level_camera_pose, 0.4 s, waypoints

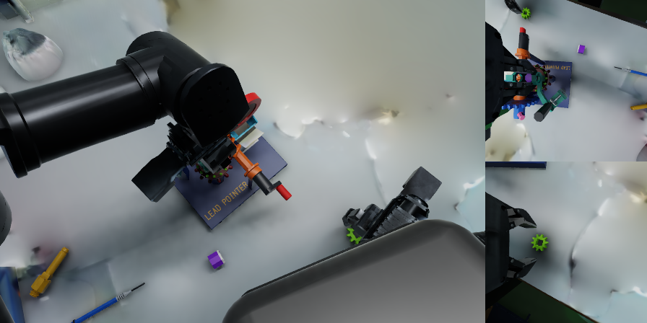R 255 854 64, 0 100 1, 74 0 -68, 68. L -57 721 191, -1 100 1, -69 -2 72, 19. Camera 907, 0 97 25, 100 0 0
R564714266500600501574500432068 L486680298499600501431498572019

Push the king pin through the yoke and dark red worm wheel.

R564714266499600501574501432069 L485681298499600500431499572000
